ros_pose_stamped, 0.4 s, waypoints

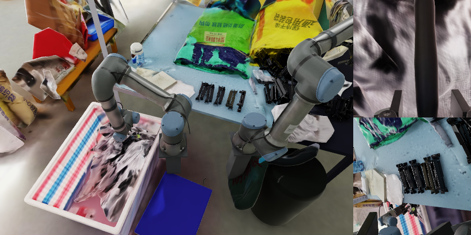R 206 -592 1213, 38 64 -66, -44 -51 -74, 88. L 297 542 458, 10 -11 -99, 73 -67 15, 46. Camera -750 211 1968, 62 -2 -79, -3 -100 0
right_pose: {position: {x: 0.2063, y: -0.5918, z: 1.2128}, orientation: {x: -0.863, y: 0.294, z: -0.086, w: 0.400}}
right_gripper: {position: 0.0876}
left_pose: {position: {x: 0.2968, y: 0.5422, z: 0.4583}, orientation: {x: 0.912, y: 0.402, z: 0.024, w: 0.071}}
left_gripper: {position: 0.0456}

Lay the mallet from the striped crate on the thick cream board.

right_pose: {position: {x: 0.2062, y: -0.5915, z: 1.2129}, orientation: {x: -0.863, y: 0.294, z: -0.086, w: 0.401}}
left_pose: {position: {x: 0.2979, y: 0.5406, z: 0.4494}, orientation: {x: 0.912, y: 0.402, z: 0.024, w: 0.072}}
left_gripper: {position: 0.0063}
